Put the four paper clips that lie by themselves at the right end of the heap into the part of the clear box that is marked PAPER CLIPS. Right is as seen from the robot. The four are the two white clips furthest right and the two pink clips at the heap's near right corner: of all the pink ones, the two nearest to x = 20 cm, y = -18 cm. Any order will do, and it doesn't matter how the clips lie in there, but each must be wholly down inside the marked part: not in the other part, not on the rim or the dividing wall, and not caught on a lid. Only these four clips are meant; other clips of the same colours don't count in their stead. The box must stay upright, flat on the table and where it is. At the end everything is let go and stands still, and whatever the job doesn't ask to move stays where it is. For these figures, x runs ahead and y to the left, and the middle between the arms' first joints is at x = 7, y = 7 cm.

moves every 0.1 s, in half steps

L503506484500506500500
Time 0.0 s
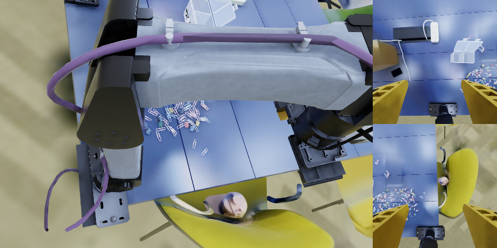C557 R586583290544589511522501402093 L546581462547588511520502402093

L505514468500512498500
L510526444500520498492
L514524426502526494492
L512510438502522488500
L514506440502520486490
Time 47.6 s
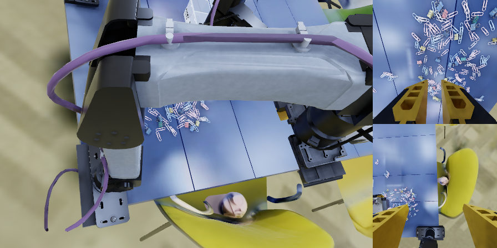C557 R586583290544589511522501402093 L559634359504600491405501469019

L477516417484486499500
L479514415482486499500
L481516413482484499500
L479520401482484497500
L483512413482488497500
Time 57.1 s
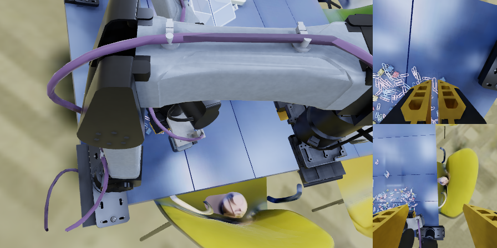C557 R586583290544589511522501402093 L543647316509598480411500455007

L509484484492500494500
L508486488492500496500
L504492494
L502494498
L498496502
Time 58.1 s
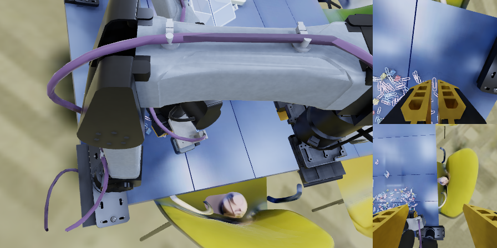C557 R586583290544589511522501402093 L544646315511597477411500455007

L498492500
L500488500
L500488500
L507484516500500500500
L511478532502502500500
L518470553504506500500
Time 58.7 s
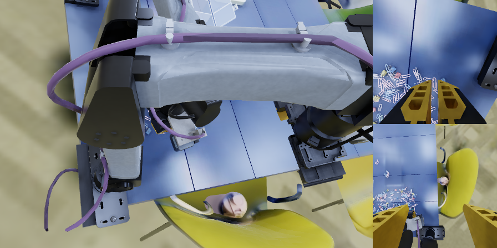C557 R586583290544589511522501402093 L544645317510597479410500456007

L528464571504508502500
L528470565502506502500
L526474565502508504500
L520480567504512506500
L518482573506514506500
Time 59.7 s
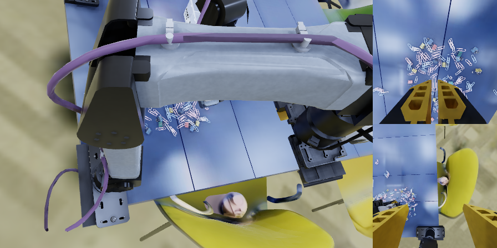C557 R586583290544589511522501402093 L558635344511598483408503462007

L508492572508512512500
L506492574508514512500
L509492584510514514500
L502494570508512514500
L504492572508512514500
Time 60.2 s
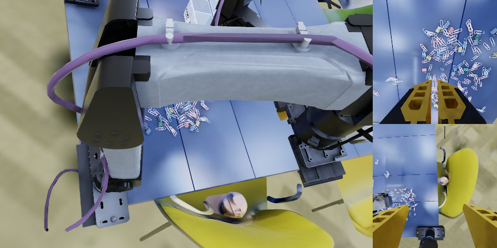C557 R586583290544589511522501402093 L565633357510599486406504465007

L502492574508514514500
L505490584511514516500
L500494570508512514500
L500492572508512514500
L502490572508514514500
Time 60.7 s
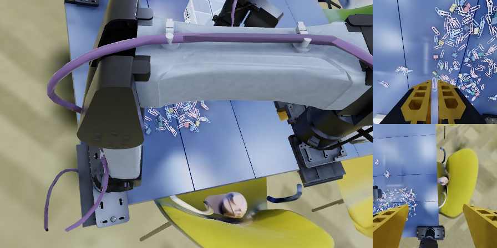C557 R586583290544589511522501402093 L571631371507599490405504470007

L505486584508514514500
L502488568506512514500
L502484572506512512500
L500480572506514510500
L505478582508514510500
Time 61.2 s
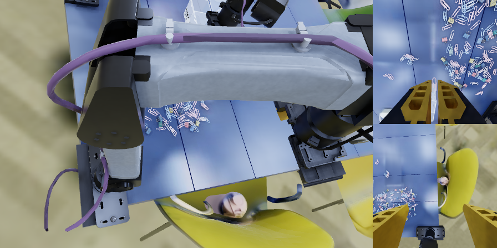C557 R586583290544589511522501402093 L575631385503600494403502474007

L500478568506512508500
L496482574508512508500
L493484580508514508500
L489486590510514510500
L479496603512512512500
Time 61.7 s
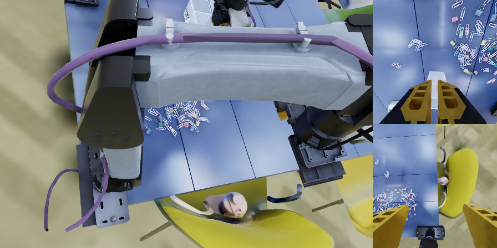C557 R586583290544589511522501402093 L579627399505600495402504479007

L469506605512512514500
L467510577510512514500
L472518561508510512500
L476530553504508508500
L479546541504506508500
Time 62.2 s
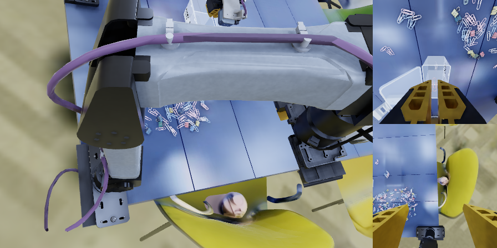C557 R586583290544589511522501402093 L575630414500600500402500482007

L489548526502504504500
L500534512
L502532504
L502528502
L498528504
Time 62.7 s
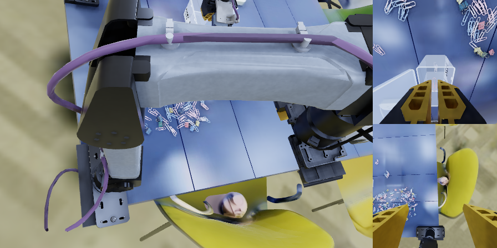C557 R586583290544589511522501402093 L575637416500600500401500483007

L496526504
L496524504
L494526504
L492522504502502506500
L492524504502502506500
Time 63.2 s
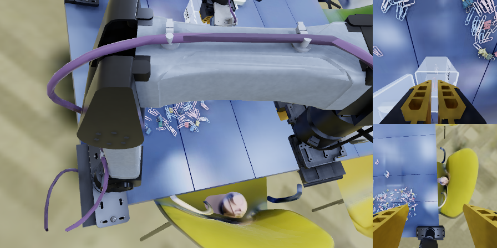C557 R586583290544589511522501402093 L575639415502600499401502484007

L492526504502500508500
L490526506502500508500
L490524506502500508500
L488522506502500508500
L490520506502500508500
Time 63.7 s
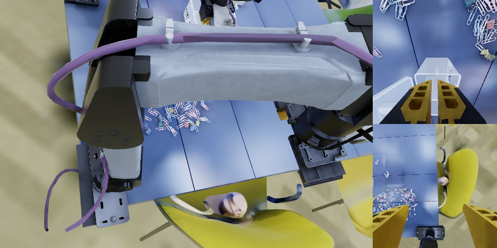C557 R586583290544589511522501402093 L575641415502600499401502484007

L490518506502500508500
L490516506502500508500
L490516506502500508500
L490516504502500508500
L490514504502500508500
L490514502502500508500
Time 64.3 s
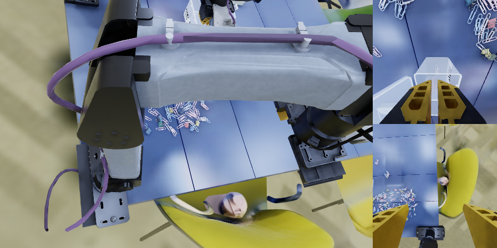C557 R586583290544589511522501402093 L575641416502600499401502484007

L490514502502500508500
L490510502502500508500
L492504502
L494500500
L498496500
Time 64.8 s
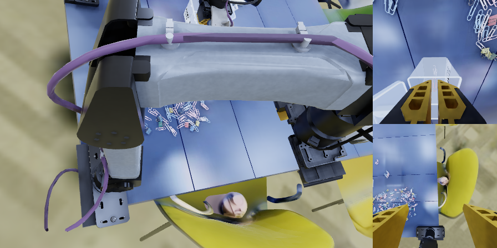C557 R586583290544589511522501402093 L574643416499600501401499484007

hold
hold
L504496498
L506496498
L506496498
L506496498
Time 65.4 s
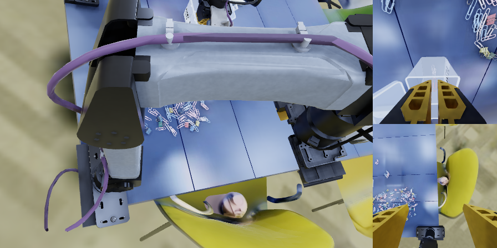C557 R586583290544589511522501402093 L574643416498600501401498484007

L504496498
hold
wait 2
L502500500500500498506
L502500500500500498506
hold
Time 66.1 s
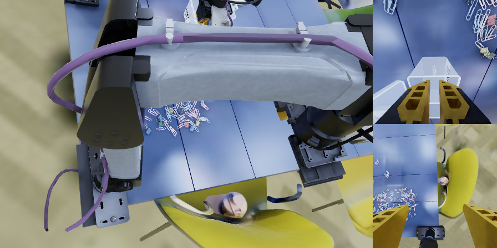C557 R586583290544589511522501402093 L574643416498600501401498484012

hold
hold
hold
L502488498
L502476498
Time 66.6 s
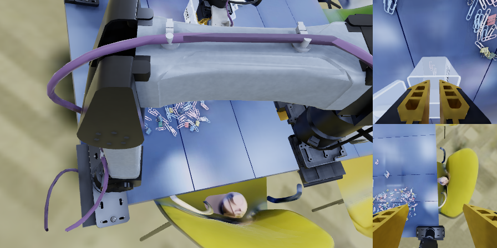C557 R586583290544589511522501402093 L574643416498600501401498484012

L502458500498500498507
L500442500498500500507
L496424492
L491412484
L491430458498498504500
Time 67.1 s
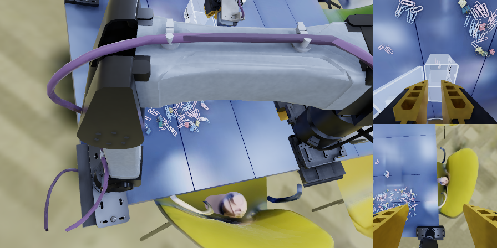C557 R586583290544589511522501402093 L578631415503600500401502484019

L486454434498494506500
L482482427500492510500
L479504421496478512500
L479512421492462510500
L482510437492460508500
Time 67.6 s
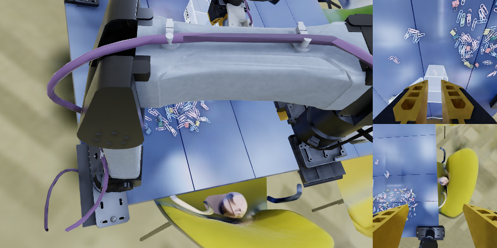C557 R586583290544589511522501402093 L577627401502600500403502478019

L480506427488456504500
L479508417486452502500
L480508425486456502500
L477512417484454499500
L477518413482450497500
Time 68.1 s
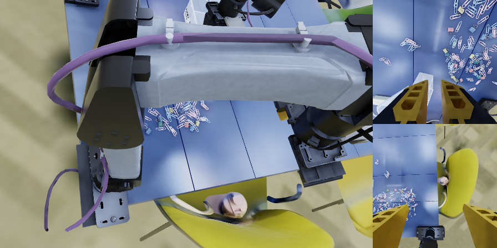C557 R586583290544589511522501402093 L573629389503600498410502456019

L480518425484456497500
L475510419482454495500
L475504415480450491500
L476502427482456491500
L473494421480454487500
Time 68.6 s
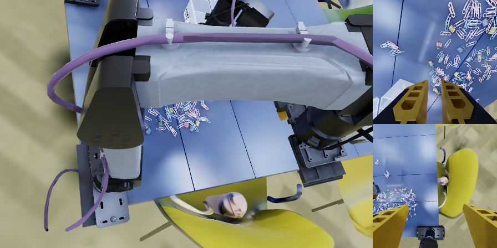C557 R586583290544589511522501402093 L565635376504600497422501437019

L475488417479450483500
L482480429479456483500
L482480425481454481500
L483482423481450481500
L488482436485454480500
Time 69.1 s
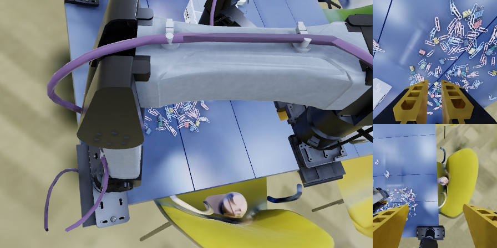C557 R586583290544589511522501402093 L558638362509599493439501421019

L484488430485452480500
L482496429487448480500
L488498440487454482500
L486506432489452482500
L488516428489448482500
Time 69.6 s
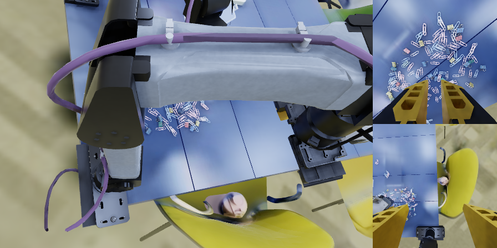C557 R586583290544589511522501402093 L551638350519598493458502409019

L494518436491454484500
L492522426491452484500
L493518422491448482500
L500512434491454482500
L490518438493454484500
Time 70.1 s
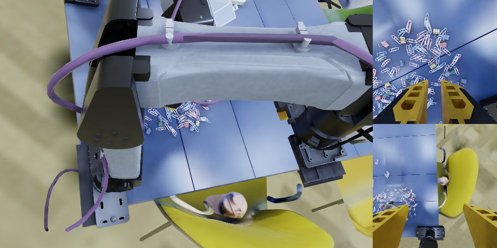C557 R586583290544589511522501402093 L547643336527596496480501402019

L490520448498456486500
L492520450500456486500
L493518472502466490500
L492516486504472492500
L496512490504478494500
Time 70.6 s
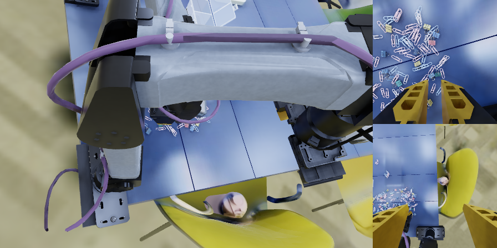C557 R586583290544589511522501402093 L545646327532595499498500400019

L497512484504480492500
L493514484504484494500
L492516488506486494500
L492514492506490496500
L496512492506492496500
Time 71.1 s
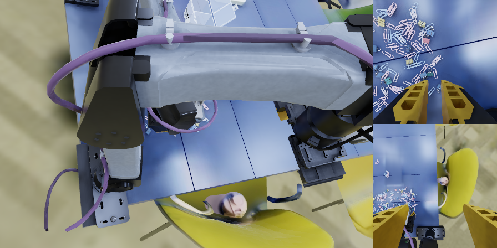C557 R586583290544589511522501402093 L544647322534594501504499400019

L496512494506494496500
L496512494506494496500
L496512500506494496500
L496510502504496496500
L498508506504496496500
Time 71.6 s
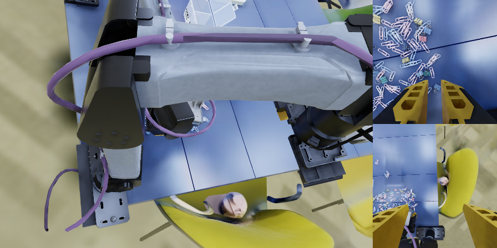C557 R586583290544589511522501402093 L543648321534594501505499400019

L500508506504496496500
L500508506504496496500
L500508506504496496500
L498508506504496498500
L498508504
L498508504
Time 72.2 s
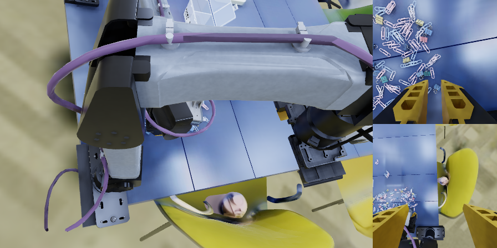C557 R586583290544589511522501402093 L543648321536593502507499400019

L498508506
L500506504
hold
hold
hold
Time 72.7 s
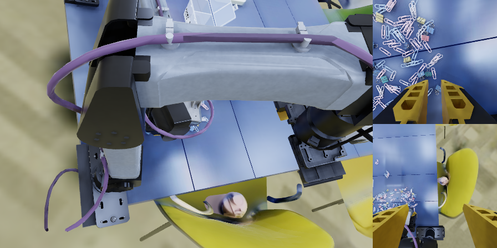C557 R586583290544589511522501402093 L543649321535594504507501400019

hold
L502496498
L502496498
L500506496498500502500
L498514496498500506500
L496522496498500508500
L496524496498500510500
L494520494496500510500
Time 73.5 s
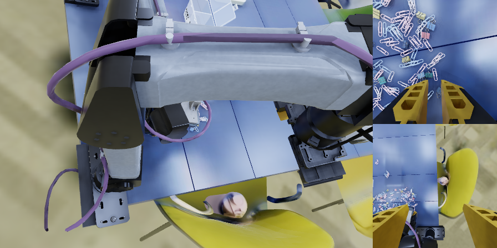C557 R586583290544589511522501402093 L543652322534594506507504400019

L496518492494502508500
L496516490494502508500
L498516490494502506500
L498520490492502506500
L496524490492502506500
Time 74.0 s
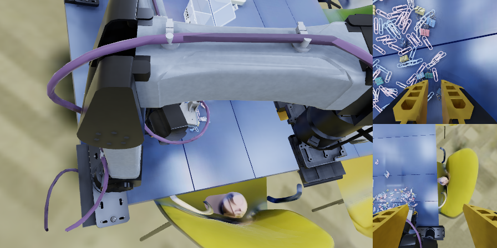C557 R586583290544589511522501402093 L542654322533594507507505400019

L496520490492502506500
L499508484490502504500
L499506484490502504500
L500506486492502504500
L498506486492502504500
L500506486490502504500
L499506484490502504500
L498506486492502504500
L500506488492502504500
L500506488492502504500
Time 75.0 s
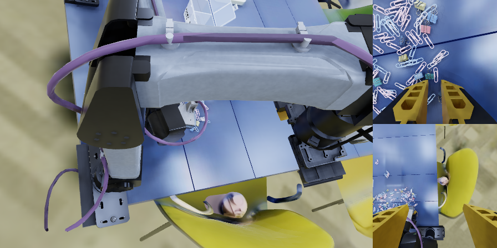C557 R586583290544589511522501402093 L542655323533594507507505400019

L500506488492502504500
L500506488494502504500
L498506490494502504500
L500506492494500504500
L498506492496502504500
L498506492496502504500
L498506492496500504500
L498506492496502504500
L498506492496502504500
L498506492496502504500
L498506492496500504500
L498506492496500504500
L502502494496500504500
L504500496496500504500
L508500496496502504500
L512500496
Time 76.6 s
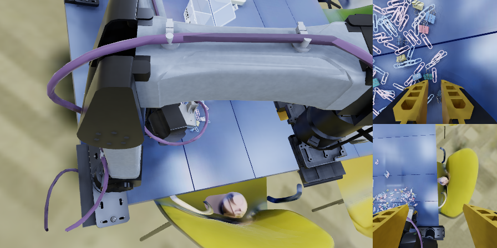C557 R586583290544589511522501402093 L542655322532595506507504400019

L512502496
L512504496
L510504496
L508506498
L506506500
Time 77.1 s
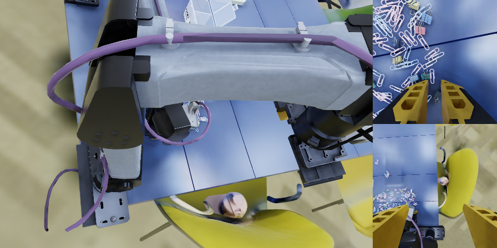C557 R586583290544589511522501402093 L543655321530595502507500400019

L506506504
L504506506
L504504508
L504504508
L504504508
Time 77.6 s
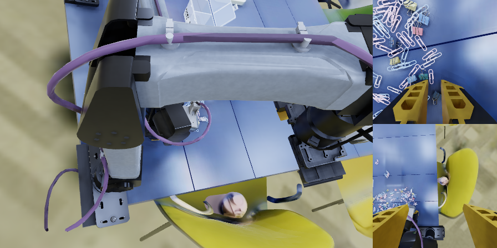C557 R586583290544589511522501402093 L543655320530595501506500400019

L504504508
L504504508
L502504508
L500504508
L500504508
L500504508
L500504508
L500504506
L500504506
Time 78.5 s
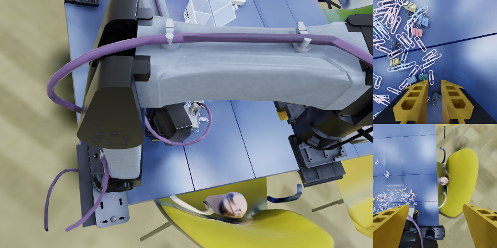C557 R586583290544589511522501402093 L543655320530595501506500400019

L500504506
L500504506
L500504506
L502502506
L504500506
L504502506
L504504506
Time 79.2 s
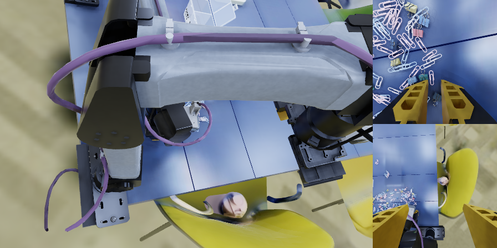C557 R586583290544589511522501402093 L544655320531595502506500400019

L502504506500498500489
L502504506500498500489
L502504506500498502495
L500504504
L500504504
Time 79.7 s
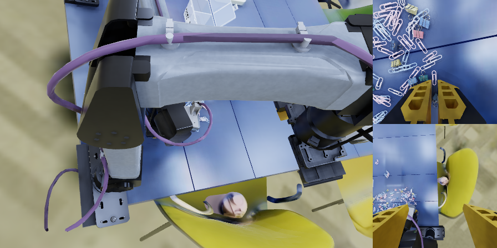C557 R586583290544589511522501402093 L544655320531595502506500400007

L500504504
L500504504
L500504504
L500498502
L500490502
L500476502
L500462498
L496444494
L494428488
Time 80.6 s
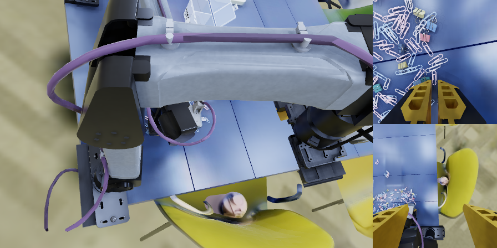C557 R586583290544589511522501402093 L545655323529595507508505400007

L491422484492502498500
L491422480490502496500
L491440482490502496500
L491456484492502496500
L491464482490502496500
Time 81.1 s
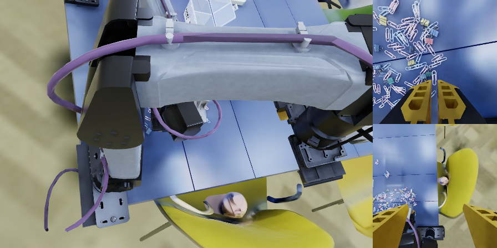C557 R586583290544589511522501402093 L545649323529595508508506401007

L493464478488502496500
L495462476488502494500
L495462476488502494500
L495462476488502496500
L499466482488502496500
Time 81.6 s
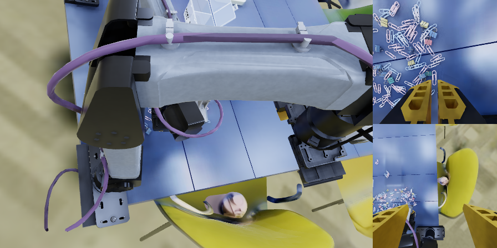C557 R586583290544589511522501402093 L545647322530595506508504400007

L498474486492502498500
L496484492
L496482492
L496484492
L496484492
L496484492
L498484494
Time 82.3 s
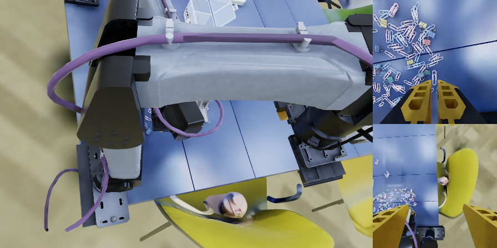C557 R586583290544589511522501402093 L545647322530595506507504400007

L500484494
L502486496
L500492496
L500496498
hold
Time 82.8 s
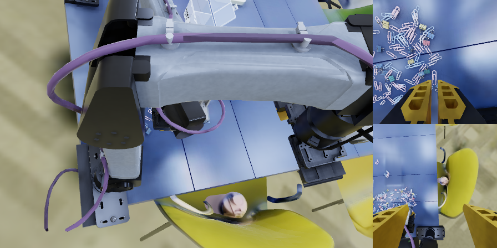C557 R586583290544589511522501402093 L545645321530595504507502400007

hold
hold
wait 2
L506498514500506500500
L511492530500514502500
L520482553500526504500
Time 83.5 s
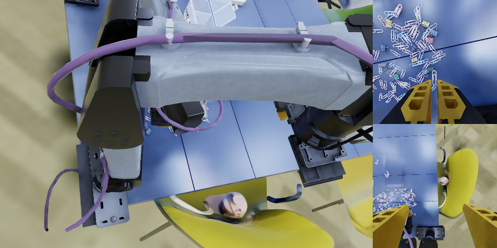C557 R586583290544589511522501402093 L543644325528596504503504400007

L532474559494536504500
L537482545494530502500
L541488545494534504500
L535498545498540506500
L526508549502538508500
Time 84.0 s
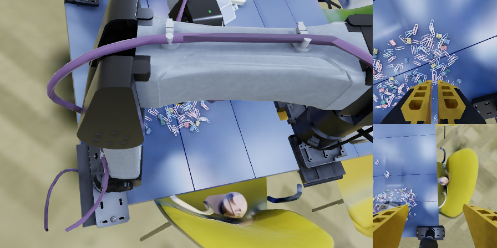C557 R586583290544589511522501402093 L549637338525597498484502401007

L528502555502542508500
L534496559500544508500
L528500555500540508500
L532498559500540508500
L532502561502544508500
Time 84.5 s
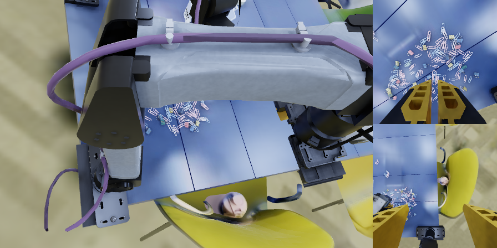C557 R586583290544589511522501402093 L555634351520598494463502407007

L526506553502540508500
L528506559504542508500
L528504565504546510500
L522506559504542510500
L522506567506544512500
